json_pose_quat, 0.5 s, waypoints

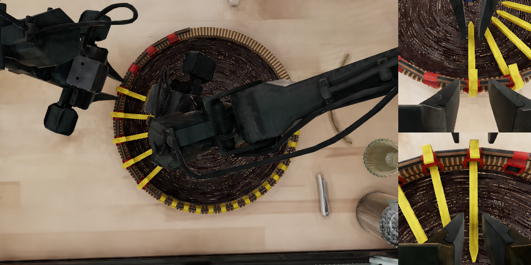R -80 54 45, 22 58 -78, 93 -35 0, 15. L -52 129 68, -23 -59 -78, -93 35 1, 25. Camera -127 -4 701, 0 -1 -100, -2 -100 1
{"right": {"position": [-0.080, 0.054, 0.045], "rotation": [0.186, -0.777, -0.537, -0.271], "gripper": 0.015}, "left": {"position": [-0.052, 0.129, 0.068], "rotation": [0.278, 0.537, -0.775, 0.186], "gripper": 0.025}}

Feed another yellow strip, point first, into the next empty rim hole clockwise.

{"right": {"position": [-0.065, 0.056, 0.066], "rotation": [0.166, -0.813, -0.483, -0.279], "gripper": 0.019}, "left": {"position": [0.040, 0.199, 0.071], "rotation": [0.276, 0.547, -0.765, 0.198], "gripper": 0.026}}
